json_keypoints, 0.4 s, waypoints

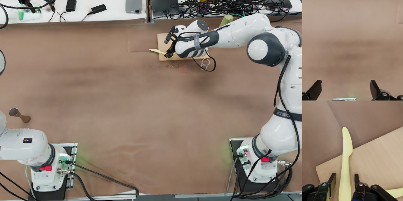R 649 -121 27, 23 44 -87, 90 -44 1, 36. L 573 466 437, -17 -4 -98, 1 -100 4, 85. Camera -183 8 1036, 44 0 -90, -4 -100 -1
{"right": {"points": [621.3, -173.9, 131.0, 623.6, -108.5, 26.7, 673.5, -133.0, 27.2]}, "left": {"points": [593.6, 470.8, 555.7, 573.8, 413.7, 439.5, 573.0, 518.6, 435.5]}}

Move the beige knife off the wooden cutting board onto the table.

{"right": {"points": [621.5, -173.6, 131.5, 638.9, -116.2, 27.1, 656.7, -125.1, 27.1]}, "left": {"points": [593.6, 470.8, 555.8, 573.8, 413.7, 439.5, 573.0, 518.6, 435.6]}}
